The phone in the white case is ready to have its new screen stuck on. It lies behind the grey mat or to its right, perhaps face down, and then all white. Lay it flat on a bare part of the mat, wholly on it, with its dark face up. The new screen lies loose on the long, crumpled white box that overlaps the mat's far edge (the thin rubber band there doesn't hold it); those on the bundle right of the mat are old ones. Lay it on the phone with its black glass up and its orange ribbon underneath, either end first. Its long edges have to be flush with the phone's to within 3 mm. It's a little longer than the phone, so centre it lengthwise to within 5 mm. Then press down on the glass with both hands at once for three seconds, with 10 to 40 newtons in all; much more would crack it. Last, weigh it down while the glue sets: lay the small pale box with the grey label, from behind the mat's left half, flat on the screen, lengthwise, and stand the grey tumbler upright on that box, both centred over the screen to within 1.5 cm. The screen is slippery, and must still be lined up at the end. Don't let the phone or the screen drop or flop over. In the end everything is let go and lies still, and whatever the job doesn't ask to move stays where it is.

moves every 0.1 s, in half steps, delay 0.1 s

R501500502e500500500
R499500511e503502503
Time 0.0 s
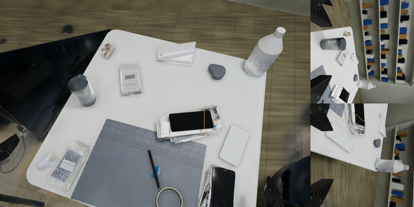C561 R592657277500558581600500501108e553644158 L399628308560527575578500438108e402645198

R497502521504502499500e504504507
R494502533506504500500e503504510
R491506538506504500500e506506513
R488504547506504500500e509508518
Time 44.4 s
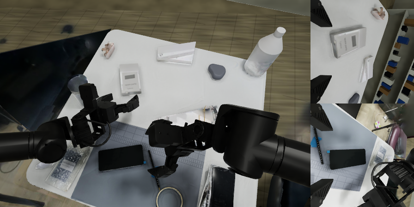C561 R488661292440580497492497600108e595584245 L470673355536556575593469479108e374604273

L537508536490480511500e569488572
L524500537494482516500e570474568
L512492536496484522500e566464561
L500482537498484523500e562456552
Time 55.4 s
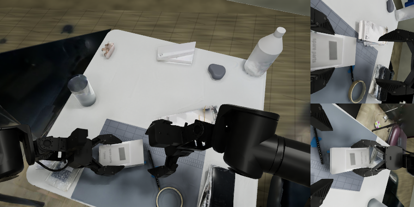C561 R488662292440580497492497600108e595584245 L469677294577563512515500401077e358591249

L500510500
L498510501
L498510501
L500510500
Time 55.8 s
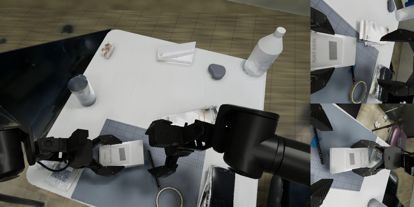C561 R488662292440580497492497600108e595584245 L469678294577563512515500401077e358591250

L499510498
L499506498
hold
hold
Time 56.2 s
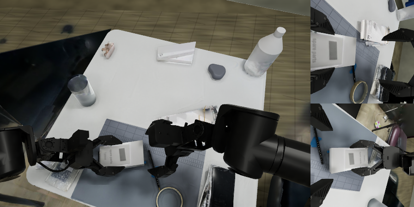C561 R488662292440580497492497600108e595584245 L469679294577563512515500401077e359591251

hold
L500502500500500500531
L500502500500500500531
L500500500500500500526
L498502501500500500512
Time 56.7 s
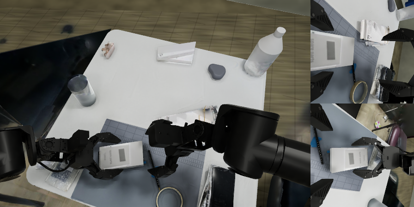C561 R488662292440580497492497600108e595584245 L469679294577563512515500401100e359591251

L491494498
L483488498
L481482499
L482480501
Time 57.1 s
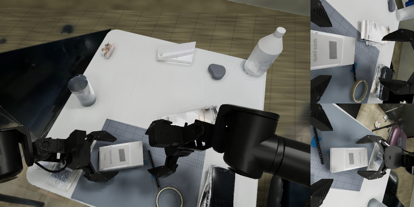C561 R488662292440580497492497600108e595584245 L467678294577563511515499401108e358591248

L484480500
L482480501
L482480501
L482482501
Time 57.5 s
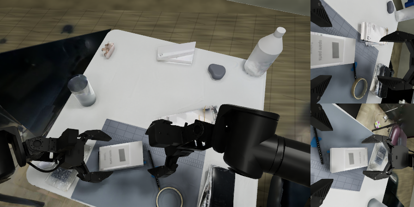C561 R488662292440580497492497600108e595584245 L463674293577563511515500401108e356590241

L483482498
L481482499
L481482497
L481482497
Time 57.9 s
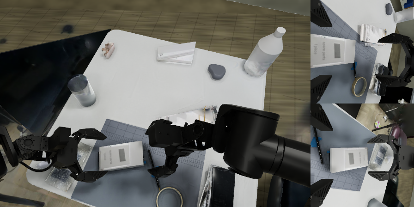C561 R488662292440580497492497600108e595584245 L459670293577563512515500401108e355590235

L489490499
L496498501
hold
hold
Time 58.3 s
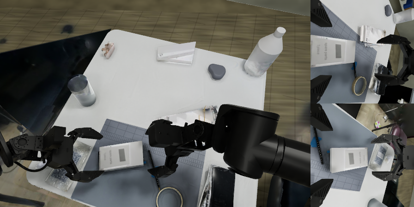C561 R488662292440580497492497600108e595584245 L458668293577563512515500401108e355590231

L492500510502496501500e500502494
L473496545505486503500e501510481
L447486589511470501500e503522464
L424476624514456498500e506538453
L406468637515448494500e513554447
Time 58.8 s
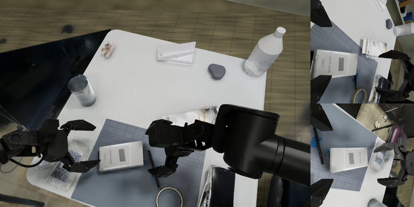C561 R488662292440580497492497600108e595584245 L450667305573563526529505405108e355593226

L398462637516444490500e519568447
L396460628515444486500e529580453
L404464611511448480500e536586463
L418468595508454477500e539586477
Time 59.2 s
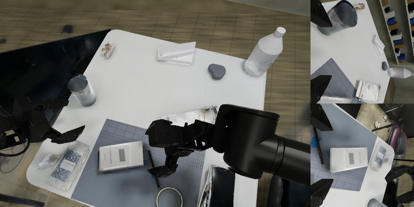C561 R488662292440580497492497600108e595584245 L429660331561554558564509424108e360606216

L435476575506460478500e540578487
L458482553503472481500e534560495
L479490530501484487500e521538501
L492494515502494493500e509516502
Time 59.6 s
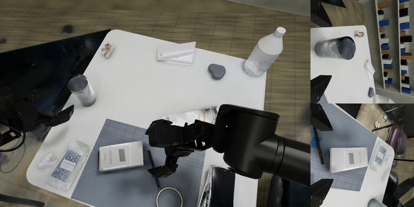C561 R488662292440580497492497600108e595584245 L417656344552544573581501442108e366620213

L499498504
hold
hold
hold
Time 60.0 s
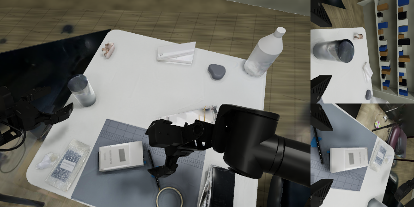C561 R488662292440580497492497600108e595584245 L416656345551543574582500443108e367621214

L505504509
L511508518
L514510523
L514510523
L512510522
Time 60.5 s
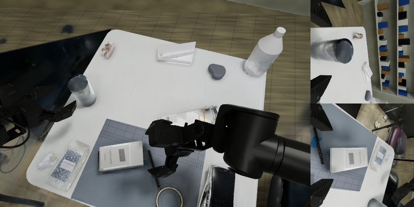C561 R488662292440580497492497600108e595584245 L419658348552543574582499443108e367622217

L512510522
L512510522
L513510519
L513510519
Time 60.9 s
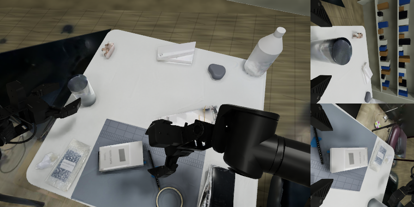C561 R488662292440580497492497600108e595584245 L421660352552543574582499443108e368624222

L512510520
L512510520
L512510520
L508506512
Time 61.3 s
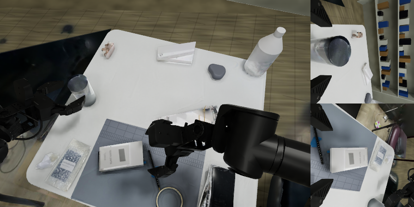C561 R488662292440580497492497600108e595584245 L424662356552543574582499443108e368625226

L508504512
L508506514
L508504512
L505506511
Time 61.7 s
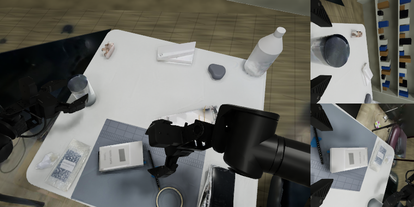C561 R488662292440580497492497600108e595584245 L426663358552543574582499443108e369626229

L506506513
L506506513
L505502509
L502500506501500502460
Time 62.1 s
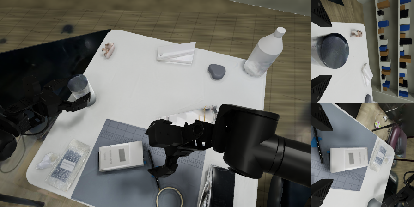C561 R488662292440580497492497600108e595584245 L427665360552543574582499443108e369627231

L499500502501500502460
L499500502501498502460
L498502501500498500460
L500502500500500500460
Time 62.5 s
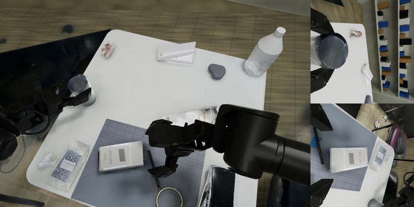C561 R488662292440580497492497600108e595584245 L427664361551542575583500444075e369627231

L500500500498500501460
L500502500498500501460
L500490500
L500478500
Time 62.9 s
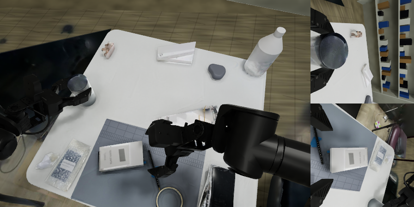C561 R488662292440580497492497600108e595584245 L427664361551543574583499444075e369626231

L500468500
L501464502
L501476502
L499488502
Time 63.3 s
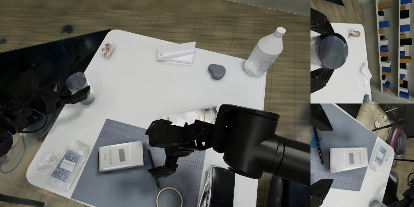C561 R488662292440580497492497600108e595584245 L427660361551544574583499444075e368625231

L498496501
L499496502
L501494502
L501494502
L501494502
L501494502
L501494502
L501494502
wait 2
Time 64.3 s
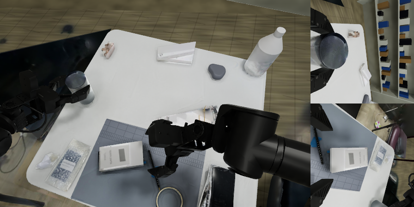C561 R488662292440580497492497600108e595584245 L427659361551543574583499444075e368625231

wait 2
L513494486502506501490e497496495
L549476452504522501490e488484485
L597458399504544501490e479470475
L630446351502560501490e473456468
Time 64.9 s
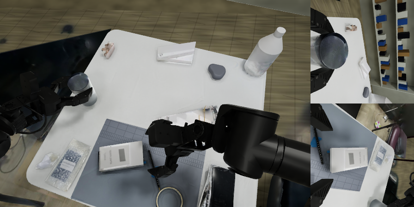C561 R488662292440580497492497600108e595584245 L434655354559542569576501435075e366622229

L643444310501570502490e471446469
L639450286499574502490e472442472
L616460284497570503490e475446478
L583470316496558501490e481454484
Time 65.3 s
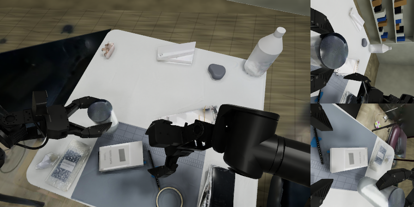C561 R488662292440580497492497600108e595584245 L462644315585542532535501406075e361613224

L547482382496536501490e489470490
L516496452498514501490e497488495
L501502489
hold
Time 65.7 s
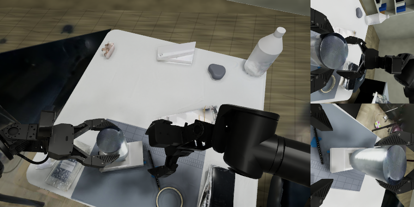C561 R488662292440580497492497600108e595584245 L471640295590543512513501401075e359607222

hold
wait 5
L500510500
L500518500
L500514500
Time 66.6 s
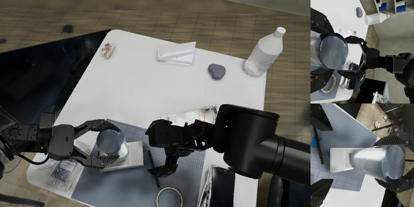C561 R488662292440580497492497600108e595584245 L471642295590543512513500401075e359607222

L501512502
L501514502
L500516500
L500514500
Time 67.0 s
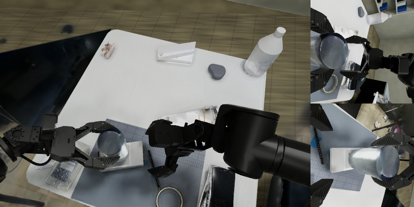C561 R488662292440580497492497600108e595584245 L471645294590543512513500401075e359608223

L501512502
L501512502
L502510501
L502508501
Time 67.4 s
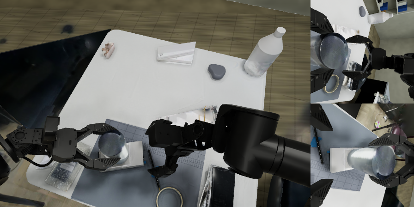C561 R488662292440580497492497600108e595584245 L471648294590543512513500401075e359608223

L501506502
L501506504
L501506504
L501506502
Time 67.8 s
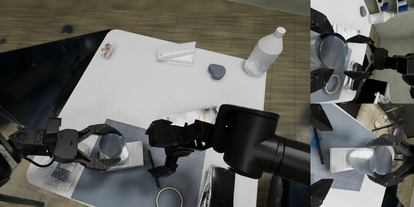C561 R488662292440580497492497600108e595584245 L471649294590543512513500401075e359608223

L501506502
L501506502
L501506504
L501504504
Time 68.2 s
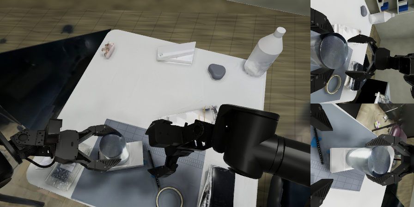C561 R488662292440580497492497600108e595584245 L471651294590543512513500401075e359608223

L501504502
L502506501
L501506502
L501504502
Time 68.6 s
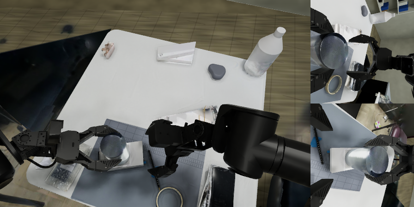C561 R488662292440580497492497600108e595584245 L471652294590543512513500401075e359608224

hold
hold
hold
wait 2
L501498502500500500533
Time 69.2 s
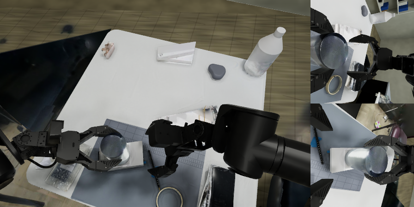C561 R488662292440580497492497600108e595584245 L471653294590543512513500401075e359608224

L501498502500500500533
L500500500500498500531
L500500500501498502518
L491494498498500501506
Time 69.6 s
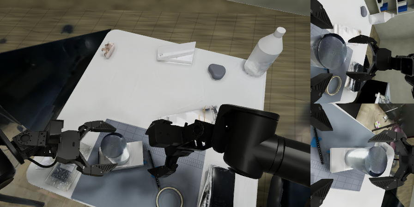C561 R488662292440580497492497600108e595584245 L471652295590542512514500401105e359608224

L481490497
L476488496
L476486496
L478484496
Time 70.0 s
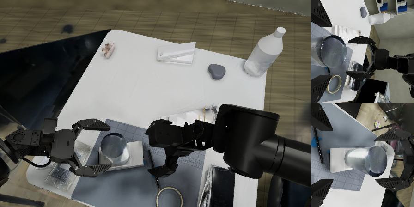C561 R488662292440580497492497600108e595584245 L468649294590542512513500401108e359608221

L478486496
L478486496
L478484496
L478484496
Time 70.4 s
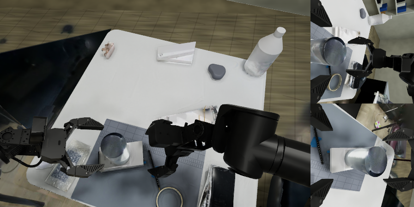C561 R488662292440580497492497600108e595584245 L464645294590542512513500401108e360607217

L478486496
L478486496
L476486496
L476484496
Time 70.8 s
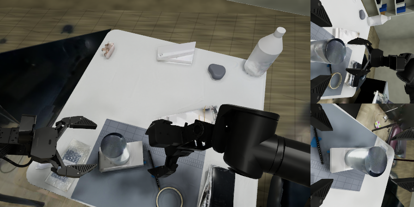C561 R488662292440580497492497600108e595584245 L460642293590542512513500401108e360606213

L478484496
L478486496
L478486496
L485492498
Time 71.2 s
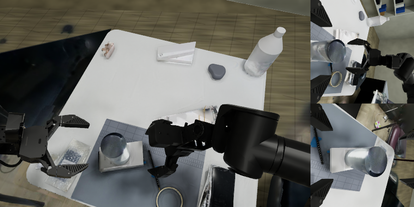C561 R488662292440580497492497600108e595584245 L455638292590542512513500401108e360606210

L494500500
L499504498
L499504498
L499504498
L499504498
L499502498
L498502499
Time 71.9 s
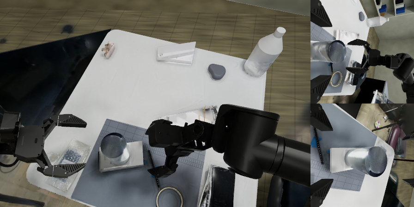C561 R488662292440580497492497600108e595584245 L454637293590543512513500401108e361605209

hold
hold
hold
hold
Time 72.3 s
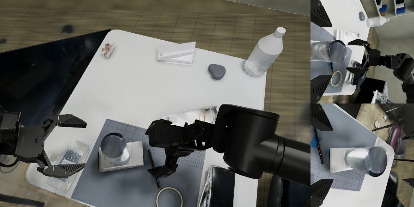C561 R488662292440580497492497600108e595584245 L454637292590543512514500401108e361605209

hold
hold
hold
hold
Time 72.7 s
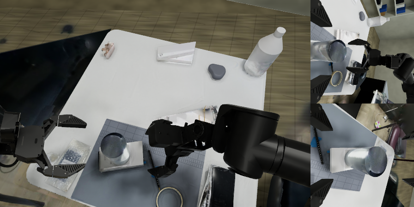C561 R488662292440580497492497600108e595584245 L454638292590543512513500401108e361605209

hold
hold
hold
hold
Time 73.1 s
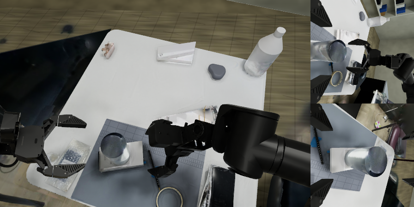C561 R488662292440580497492497600108e595584245 L454638292590543512513500401108e361605209

done
